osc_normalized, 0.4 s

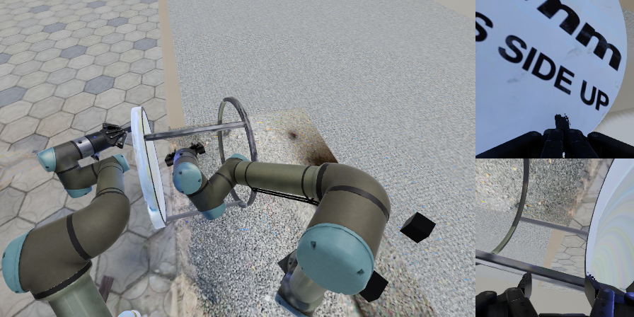R 549 -40 639, 82 -24 -52, 20 97 -13, 64. L 802 105 614, 35 -90 -26, 90 24 36, 1. Camera -69 118 1321, 53 -34 -77, -54 -84 0

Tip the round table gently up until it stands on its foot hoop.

[0.090, -0.109, 0.043, -0.021, 0.065, 0.004, -0.44, 0.000, 0.000, 0.000, 0.000, 0.000, 0.000, 0.99]
